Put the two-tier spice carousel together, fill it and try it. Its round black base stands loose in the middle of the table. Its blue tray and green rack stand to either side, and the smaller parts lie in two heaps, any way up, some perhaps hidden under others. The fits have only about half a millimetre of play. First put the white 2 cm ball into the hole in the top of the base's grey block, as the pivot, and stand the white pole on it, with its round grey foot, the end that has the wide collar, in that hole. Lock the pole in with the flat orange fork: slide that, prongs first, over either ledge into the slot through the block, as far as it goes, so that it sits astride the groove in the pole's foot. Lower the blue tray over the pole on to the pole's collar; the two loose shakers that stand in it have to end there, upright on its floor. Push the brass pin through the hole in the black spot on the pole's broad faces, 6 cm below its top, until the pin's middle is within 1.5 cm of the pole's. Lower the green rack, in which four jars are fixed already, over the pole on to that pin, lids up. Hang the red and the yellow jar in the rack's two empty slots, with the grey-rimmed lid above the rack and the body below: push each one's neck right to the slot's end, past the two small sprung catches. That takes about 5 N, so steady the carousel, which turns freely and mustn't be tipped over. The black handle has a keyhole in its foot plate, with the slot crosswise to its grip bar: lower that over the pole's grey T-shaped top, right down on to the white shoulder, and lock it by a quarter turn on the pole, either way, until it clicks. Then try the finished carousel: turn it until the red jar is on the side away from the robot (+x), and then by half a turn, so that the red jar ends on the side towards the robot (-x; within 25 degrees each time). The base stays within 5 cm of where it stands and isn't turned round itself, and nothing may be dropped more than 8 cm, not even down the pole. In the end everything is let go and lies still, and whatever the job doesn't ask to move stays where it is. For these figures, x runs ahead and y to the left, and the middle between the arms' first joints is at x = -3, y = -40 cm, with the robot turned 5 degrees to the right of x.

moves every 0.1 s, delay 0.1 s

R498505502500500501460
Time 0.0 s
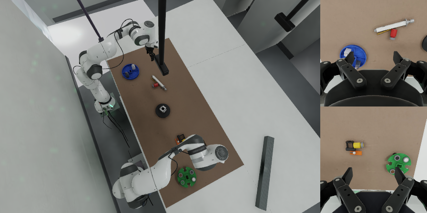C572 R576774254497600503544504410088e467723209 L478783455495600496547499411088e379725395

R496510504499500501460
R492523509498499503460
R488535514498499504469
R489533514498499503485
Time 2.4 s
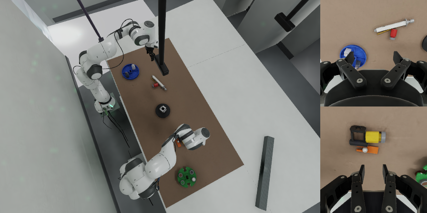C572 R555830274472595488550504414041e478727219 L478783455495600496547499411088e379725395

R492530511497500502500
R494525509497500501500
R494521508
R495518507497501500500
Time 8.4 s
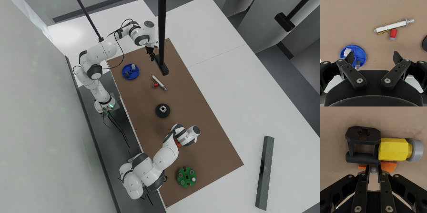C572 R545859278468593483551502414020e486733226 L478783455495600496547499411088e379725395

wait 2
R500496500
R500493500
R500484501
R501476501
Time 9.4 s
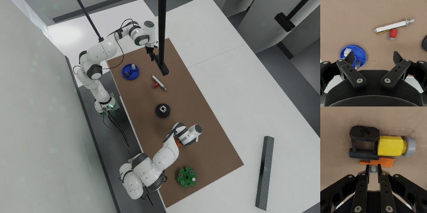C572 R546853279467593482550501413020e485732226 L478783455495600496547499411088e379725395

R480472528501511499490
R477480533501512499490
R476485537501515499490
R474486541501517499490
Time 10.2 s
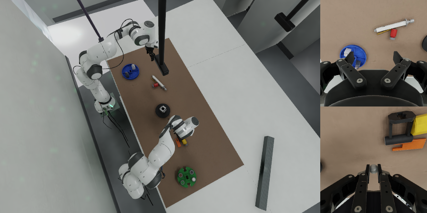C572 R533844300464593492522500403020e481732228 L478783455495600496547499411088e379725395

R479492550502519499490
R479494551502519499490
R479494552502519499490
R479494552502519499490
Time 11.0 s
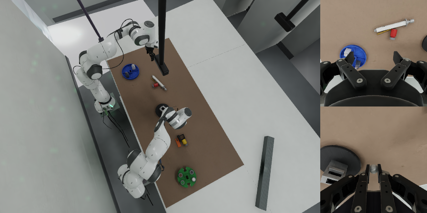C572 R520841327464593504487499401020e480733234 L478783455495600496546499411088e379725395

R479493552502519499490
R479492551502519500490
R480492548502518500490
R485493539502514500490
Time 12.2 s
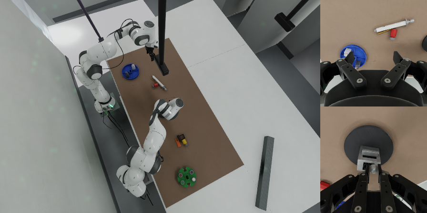C572 R509839350468594514456499410020e479737242 L478783455495600496546499411088e379725395

R494494517503505500490
R493494518503506500490
R493494517503506500490
R494495514502504500490
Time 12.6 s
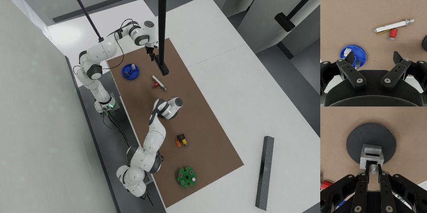C572 R508839353469594516453499412020e479737242 L478783455495600496546499411088e379725395

R494495512502503500490
R496494510502503500490
R497494509502503500490
R497494508502503500490
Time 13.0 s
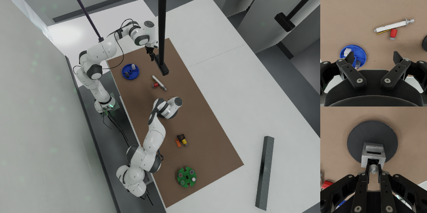C572 R508839354469594516452499412020e478738243 L478783455495600496546499411088e379725395

R497495508502502500490
R496495507
R497497505
R498498503
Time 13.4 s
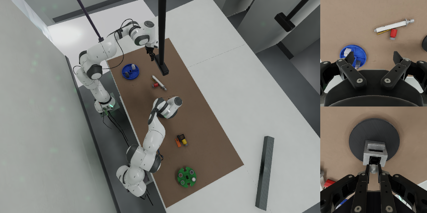C572 R507838356469594517451500413020e478738243 L478783455495600496546499411088e379725395

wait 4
R500501499
R500503498
R500506498
R500509498
R500511498
R500514497
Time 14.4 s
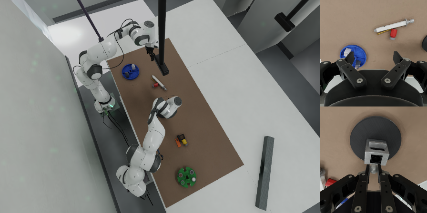C572 R507838356469593518451501413020e478738243 L478783455495600496546499411088e379725395

R499515497
R499513497
R499510497
R499508497
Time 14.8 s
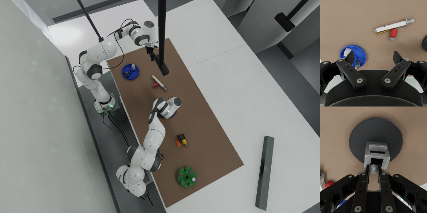C572 R507841356469593518450500413020e479739244 L478783455495600496546499411088e379725395

R499506497
R499505497
R499505497500499500521
R499504497500499500521
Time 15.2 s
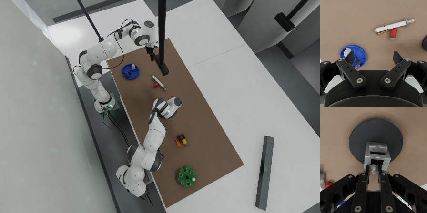C572 R507841356469593518450500413020e479739244 L478783455495600496546499411088e379725395

R499504497500499500521
R499503498500499500513
R499501499
hold
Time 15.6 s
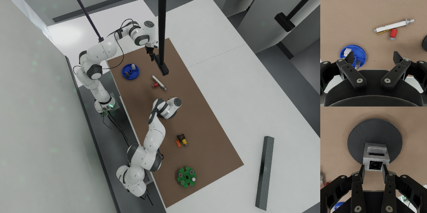C572 R507842356469594518450500413040e479739244 L478783455495600496546499411088e379725395

hold
hold
hold
hold
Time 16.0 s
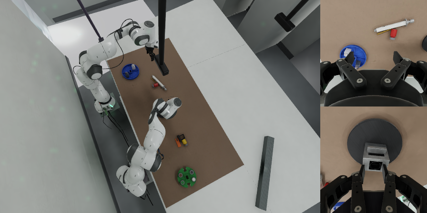C572 R507843356469593518451500413040e479739244 L478783455495600496546499411088e379725395

hold
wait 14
R500495499 L500503500500502499460
R500491500 L501506500500503498460
R505481495500498499500 L502515499499508494460
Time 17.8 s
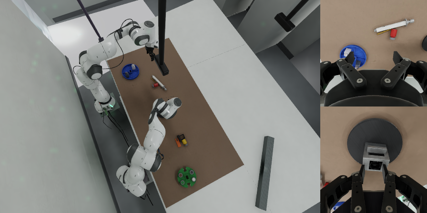C572 R507842356469593518451500413040e479739244 L478783455495600496546499411079e379725395

R508472491500496499500 L503523498498512491476
R517467481500492498500 L501530495497515488493
R526466472500489497500 L497532493497516486500
R528473470499489496500 L493526492497514487500
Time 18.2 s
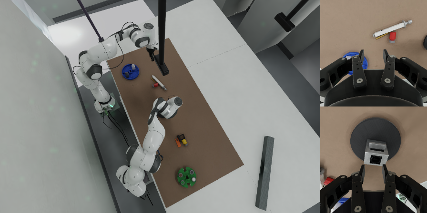C572 R508836355469593518455502411040e478737242 L481789456501600495535495407046e378724395

R532479466498488495500 L491523491497513487500
R534484464498487494500 L492521491497513487500
R537486461497485493500 L494522492498514487500
R530490468497489494500 L493516493499510490500
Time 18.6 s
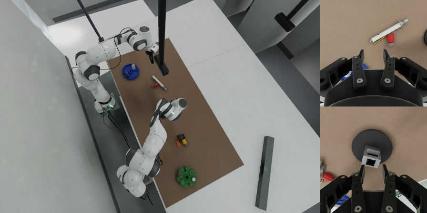C572 R516829347470594516466505406040e478735238 L481797455511599491521489403046e374723393

R531489467497489494500 L494517493498510490500
R533488465497487493500 L496517492498511489500
R537486461497485492500 L497520492498513488500
R530489468496489493500 L495515494499509490500
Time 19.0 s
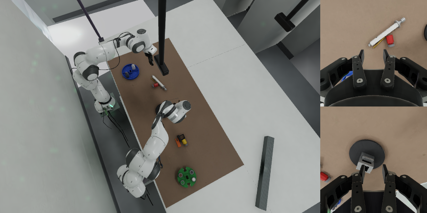C572 R524826340472595514478508403040e478733235 L482804454519598488508486401046e372723392

R531488466496489493500 L495516493498509490500
R532488465496487493500 L496516492498510489500
R536486461496485492500 L498519492498513487500
R530488467496489494500 L497514493499509490500
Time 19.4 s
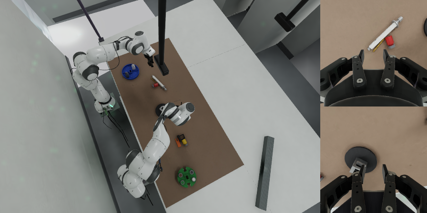C572 R533822331475596510492509401040e478732232 L482811453526595483494484401046e371723392

R531487466497489494500 L497515493499510490500
R533487464497487493500 L499516492499511489500
R537485459496485492500 L500519492498513488500
R530488466496489494500 L499515494499509490500
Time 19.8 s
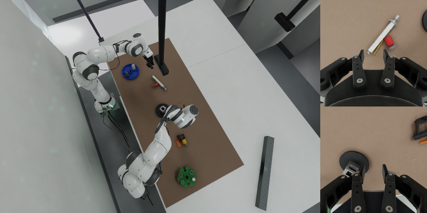C572 R542819324479597509505510401040e478731230 L482816452532592478481484403046e371723393

R530487465496489494500 L500518496499509490500
R532487464496488493500 L503520496499510489500
R536485459496486492500 L504524496498512488500
R529488466496490494500 L504520498499509491500
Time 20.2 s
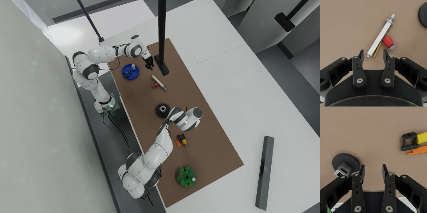C572 R550815317482598507518510402040e479730228 L482821450538588473469484406046e371723394

R530487464496489494500 L504521499499509491500
R532486463496488493500 L506521498499510490500
R536484459496486493500 L506523497498512489500
R528487466495490494500 L504519498499509491500
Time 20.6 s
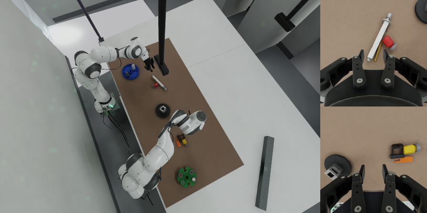C572 R558812309486599506530510405040e479730225 L482827450542585467458486410046e374724396

R529486464495489494500 L504520498498509491500
R531486463495488494500 L504520497498511490500
R535485460496486493500 L504522496498513489500
R528487465496490495500 L503517497498509491500
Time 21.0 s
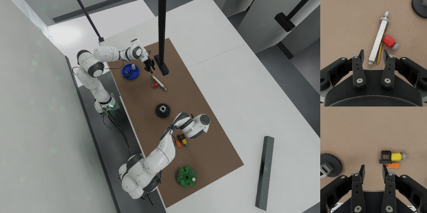C572 R565809303490599505540509409040e479729224 L483832449545581462449489415046e377725399

R526488466496491495500 L503519498498510491500
R524489469495492495500 L504518498497510490500
R523489470495491495500 L505517498497511490500
R521490473495493495500 L505515501497509491500
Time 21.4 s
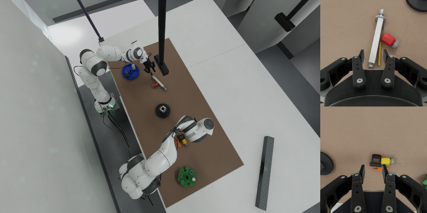C572 R573806296493600505550508414040e479729222 L483840447546577456438492422046e382727402

R517492476495495496500 L506514503498508491500
R514493479495496496500 L507511503498508492500
R511494481495497497500 L507509503498507492500
R510495482495498497500 L507508503498506493500
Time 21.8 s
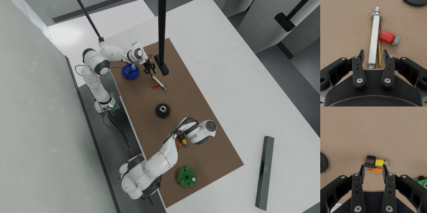C572 R576804293495600504555507417040e480729221 L483844446547573451431495428046e385729405

R510495482496498497500 L507507503498505493500
R509496483496499497500 L506504504498504494500
R508496484496499497500 L506504503498504494500
R507497486496500497500 L506504503498504494500
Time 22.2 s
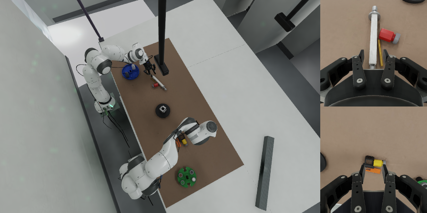C572 R577804292495600504556506418040e480729221 L483847446547571448427497431046e388730408

R507497486495500497500 L506503503498503495500
R507497487495500497500 L506501504498501496500
R506498487495500498500 L506499504499500496500
R505498489497500498500 L506498504499500496500
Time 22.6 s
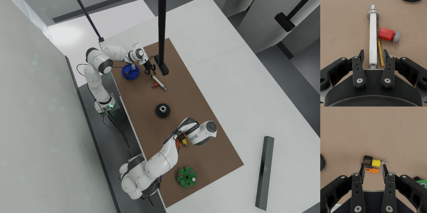C572 R577803291496600503557504418040e480729221 L483848446547570446426498433046e389731409

R503498492 L505497503499500496500
R501498495 L505497503499500497500
R499499498 L504498503
R498500500 L503499502
